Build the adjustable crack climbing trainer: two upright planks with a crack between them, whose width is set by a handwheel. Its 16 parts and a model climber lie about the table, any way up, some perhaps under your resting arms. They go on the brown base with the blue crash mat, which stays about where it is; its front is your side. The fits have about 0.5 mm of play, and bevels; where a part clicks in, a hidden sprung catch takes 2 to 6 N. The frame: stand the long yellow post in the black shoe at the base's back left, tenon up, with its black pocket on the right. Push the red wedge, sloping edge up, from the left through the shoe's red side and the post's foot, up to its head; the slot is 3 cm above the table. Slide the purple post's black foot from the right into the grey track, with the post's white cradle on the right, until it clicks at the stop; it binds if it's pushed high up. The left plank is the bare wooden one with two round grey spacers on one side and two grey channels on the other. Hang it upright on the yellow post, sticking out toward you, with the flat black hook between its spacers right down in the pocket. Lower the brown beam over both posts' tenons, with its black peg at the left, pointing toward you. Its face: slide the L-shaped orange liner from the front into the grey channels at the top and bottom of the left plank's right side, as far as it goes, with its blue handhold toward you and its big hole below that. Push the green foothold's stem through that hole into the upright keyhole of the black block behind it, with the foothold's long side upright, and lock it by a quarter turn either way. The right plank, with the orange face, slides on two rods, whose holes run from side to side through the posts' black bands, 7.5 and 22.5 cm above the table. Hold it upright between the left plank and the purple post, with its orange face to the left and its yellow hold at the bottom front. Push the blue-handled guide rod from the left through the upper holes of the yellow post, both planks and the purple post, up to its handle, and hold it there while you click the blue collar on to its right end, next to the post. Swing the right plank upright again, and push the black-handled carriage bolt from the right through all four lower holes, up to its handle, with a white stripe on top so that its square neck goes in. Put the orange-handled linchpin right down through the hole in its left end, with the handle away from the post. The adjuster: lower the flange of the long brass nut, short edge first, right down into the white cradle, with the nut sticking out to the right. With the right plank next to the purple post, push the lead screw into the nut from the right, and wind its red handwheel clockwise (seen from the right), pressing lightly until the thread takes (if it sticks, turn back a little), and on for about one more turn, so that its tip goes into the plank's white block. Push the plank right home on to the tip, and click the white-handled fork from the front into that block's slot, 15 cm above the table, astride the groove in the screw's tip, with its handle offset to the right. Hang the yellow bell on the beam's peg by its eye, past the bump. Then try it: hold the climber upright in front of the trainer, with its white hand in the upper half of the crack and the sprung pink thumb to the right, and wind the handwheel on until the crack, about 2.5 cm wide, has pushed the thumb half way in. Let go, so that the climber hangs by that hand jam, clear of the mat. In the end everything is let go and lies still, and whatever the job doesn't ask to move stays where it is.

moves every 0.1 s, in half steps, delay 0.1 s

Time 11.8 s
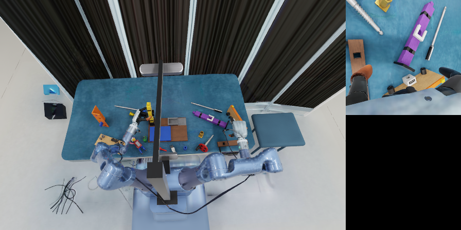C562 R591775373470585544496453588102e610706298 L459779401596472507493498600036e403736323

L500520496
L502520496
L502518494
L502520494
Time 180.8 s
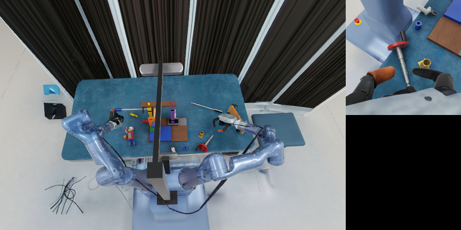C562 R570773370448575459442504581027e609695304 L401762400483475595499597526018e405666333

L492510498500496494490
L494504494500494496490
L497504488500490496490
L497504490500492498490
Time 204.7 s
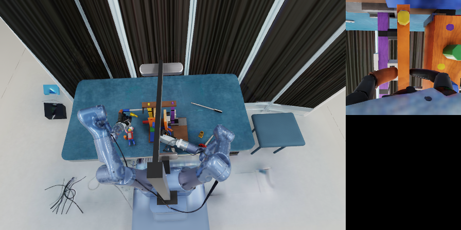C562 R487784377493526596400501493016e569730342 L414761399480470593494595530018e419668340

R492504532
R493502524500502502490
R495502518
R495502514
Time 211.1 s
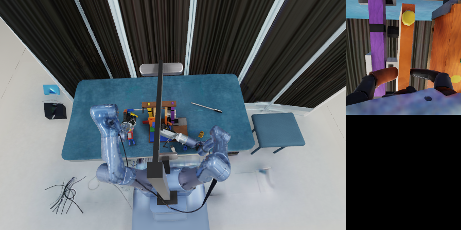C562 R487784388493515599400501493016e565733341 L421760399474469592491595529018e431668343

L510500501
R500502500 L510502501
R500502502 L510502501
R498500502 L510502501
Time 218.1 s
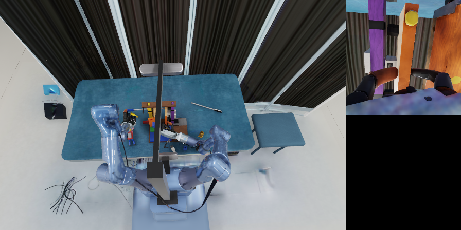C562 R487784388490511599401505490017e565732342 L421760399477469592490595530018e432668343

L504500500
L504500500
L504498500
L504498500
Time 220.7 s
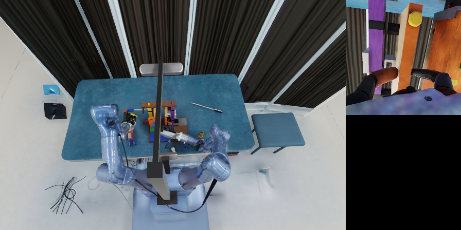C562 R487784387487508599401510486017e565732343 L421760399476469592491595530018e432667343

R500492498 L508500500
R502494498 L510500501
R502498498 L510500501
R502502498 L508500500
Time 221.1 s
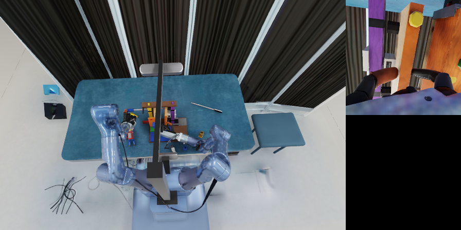C562 R487784387487507599401510486017e565731343 L421760399476469592491595530018e432668343

R502504500 L508500500
R502506502 L510500501
R502508504 L510500501
R502508506 L508500500
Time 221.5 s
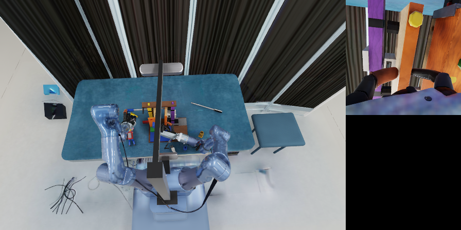C562 R487784387487506599401509487017e565732342 L421760399476469592491595530018e432667343

R502504506 L508500500
R502502506 L510500501
R502500506 L510500501
R502496508 L508500500
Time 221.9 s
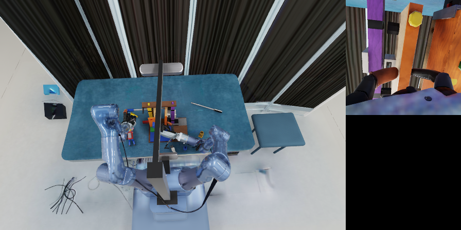C562 R486784388487507599401509486017e564732342 L421760399475469592491595530018e432667343

R502496502 L508500500
R502496498 L510500501
R502496500 L510502501
L508500500
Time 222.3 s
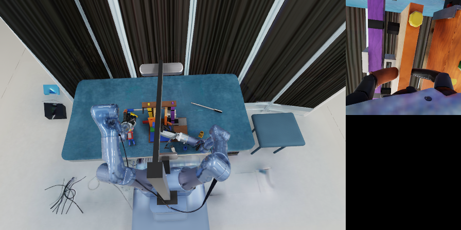C562 R486784387487507599401509486017e564732343 L421760399476469592491595530018e432667343

L508500500
L510500501
L510502501
L508500500
L508500500
L510500501
L506500500500506500490
L504500500500508502490
L504500500500508502490
L504500500
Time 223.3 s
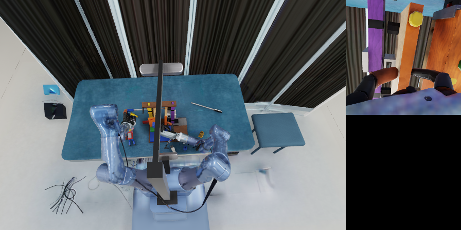C562 R486784387487507599401509486017e565732343 L421760399478469592491595530018e431668343

L504500500
L504500500
L504500500
L504500500
L504500500
L504500500
L510500501
L514500501
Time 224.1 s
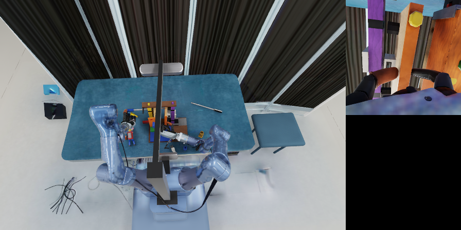C562 R487784387487507599401509486017e565732343 L421760399479469593491595530018e431668343

L520500501
L526500501500506496490
L530500502500512492490
L500500500500500500490
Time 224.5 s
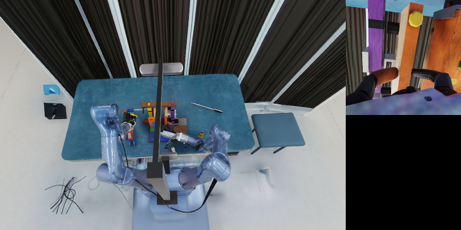C562 R487784387487507599401509486017e565732343 L421760399478469592492595530018e432668343

L500500500500500500490
hold
hold
hold
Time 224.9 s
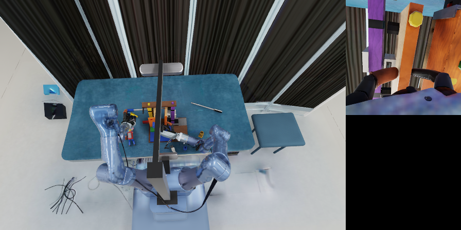C562 R487784387487507599401509486017e565732343 L421760399478469592492595530018e431668343

hold
R502498500504494496490
R502498500510488493490
R500498504508492494490 L506500500
R496502502 L510500501
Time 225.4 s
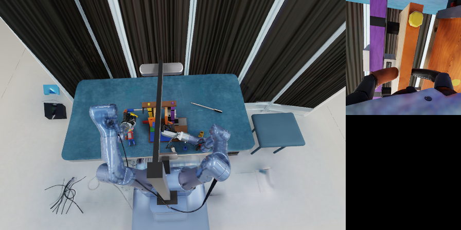C562 R488783389484503599402512484017e565731343 L421760399478469592492595530018e431668343

R494500498 L508500500
R494498494 L508500500
R494498492 L508500500
R495498490 L508500500
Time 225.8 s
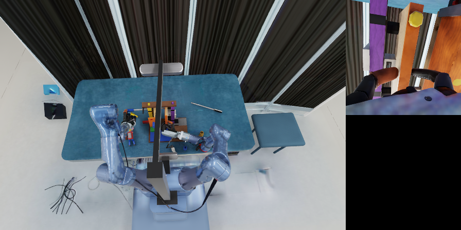C562 R488783389484504599402512484017e565730344 L422760399477469592491595530018e431668343

R495502488 L508500500
R495504488 L508500500
R495508488 L508500500
R495512488 L508500500
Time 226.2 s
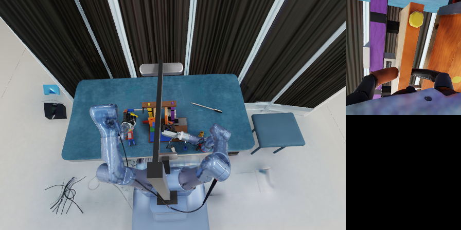C562 R488782388484503599402513484017e565730344 L422760399477469592491595530018e431668343

R495514490 L508500500
R494516492 L508500500
R494516494 L508500500
R494514496 L508500500
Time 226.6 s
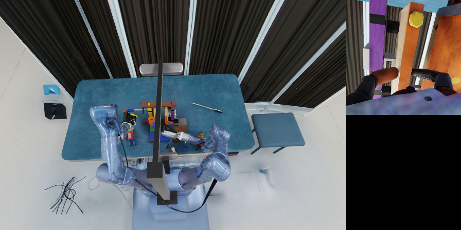C562 R488783388484503599402512484017e565731343 L422760399477469592491595530018e431668343

R494510498 L508500500
R494506500 L508500500
R494504500 L508500500
R496500500 L508500500
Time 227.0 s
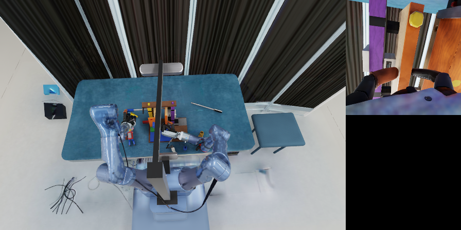C562 R487784389484503599402512483017e564731343 L421760399477469592491595530018e431668343

R496500494 L508500500
R497502488 L508500500
R495502490 L508500500
R494504492 L508500500
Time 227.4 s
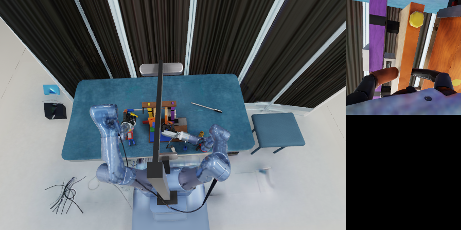C562 R488783388484503599402512484017e564731343 L421760399477469592491595530018e431668343

R496504494 L508500500
R496504494 L508500500
R496504494 L508500500
R496504494 L508500500
R496504494 L508500500
R496504494 L508500500
R496504494 L508500500
R496504496 L506500502
R496504496 L504498502500506500490
R496504496
R496504496
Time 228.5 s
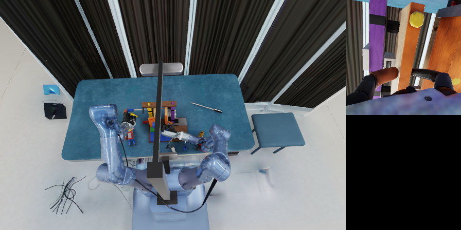C562 R487783388484503599402513483017e565731343 L421760399479469593492595530018e431667343

R496504496
R496504496 L504498502
R496504496
R496504496
R496504496
R496504496
R496504496 L508500500
R496504496 L514500501
R496504496 L520498501
R496504496 L524498501500506496490
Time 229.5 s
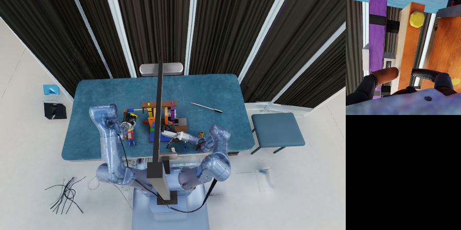C562 R487783388484503599402513483017e565731343 L422760399478469592491595530018e431667342

R496504496 L530500502500510492490
R496504496 L500500500500500500490
R496504496 L500500500500500500490
R496504496
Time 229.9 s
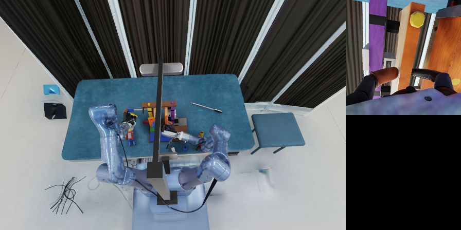C562 R487783388484503599402513483017e565731343 L422760399477469592492595530018e430667342

R496502496
R498502496
R498502496
R498504496
R498504498
R498504496506496498490
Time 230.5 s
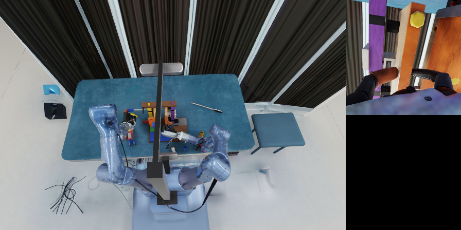C562 R487783388483503599402513483017e564731343 L422760399477469592493595530018e430667342

R498504496510494497490
R496502498506496496490 L506500500
R496500502 L510500501
R496498500 L510500501
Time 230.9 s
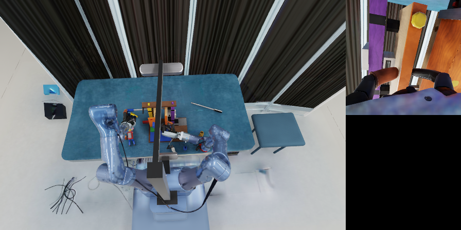C562 R487784388481499598403515482017e564731343 L421760399477469592492595530018e430667342

R498496500 L508500500
R498494496 L508500500
R498494494 L508500500
R500498494 L508500500
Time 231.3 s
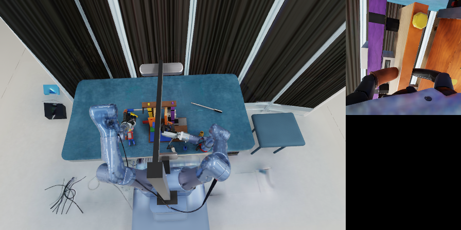C562 R487783388481499598403516481018e564731344 L421760399477469592492595530018e431667342

R500500494 L508500500
R500504494 L508500500
R500506494 L508500500
R500510496 L508500500
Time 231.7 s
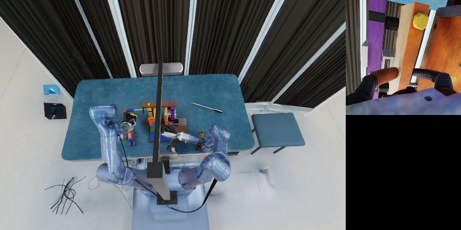C562 R487783387481498598403516482018e564731343 L422760399477469592492595530018e431667342

R500512498 L508500500
R500512502 L508500500
R500512502 L508500500
R500510504 L508500500
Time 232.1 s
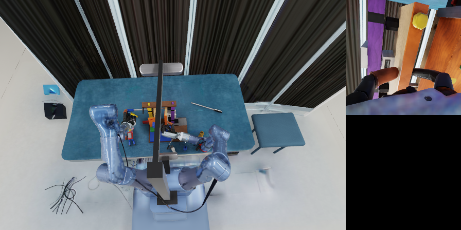C562 R487783388481498598403515482018e564732343 L422760399477469592492595530018e431667342

R500508504 L508500500
R500502504 L508500500
R500500502 L508500500
R500500498 L508500500
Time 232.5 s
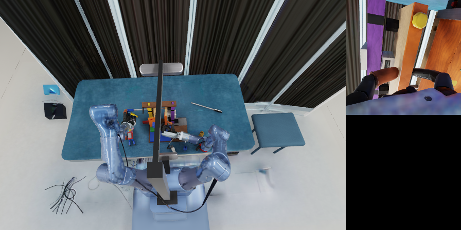C562 R487784388481499598403515481018e564732343 L421760399477469592492595530018e431667342

R500500494 L508500500
R500500496 L508500500
L508500500
L508500500
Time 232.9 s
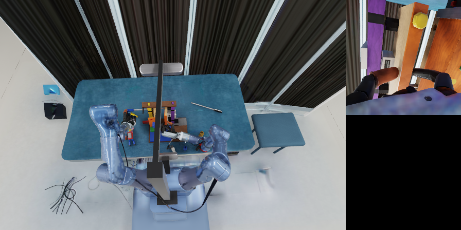C562 R487783388481499598403515481018e564731343 L422760399477469592492595530018e431667342

L508500500
L508500500
L508500500
L508500500
L508500500
L506498500
L504498502500506502490
L504498502500506502490
L504498502
L504498502
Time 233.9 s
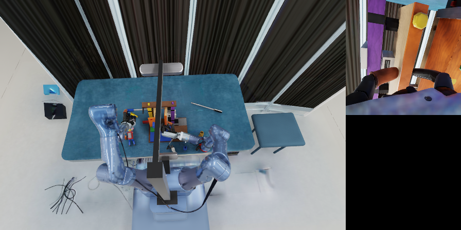C562 R487783388481499598403515481018e564731343 L422760399478469593492595530018e430667342

L504498502
L504498500
L504498500
L504498502
L504498502
L510498501
L514498501
L520498503
L526498503500506496490
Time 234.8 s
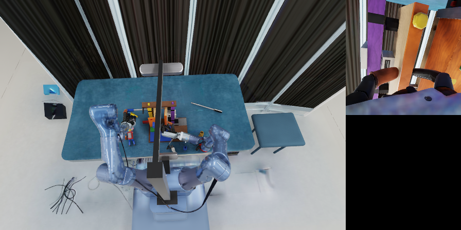C562 R487783388481499598403515481018e564731343 L422760399478469593491595529018e431667342

L530498504500510492490
L500500500500500500490
L500500500500500500490
hold
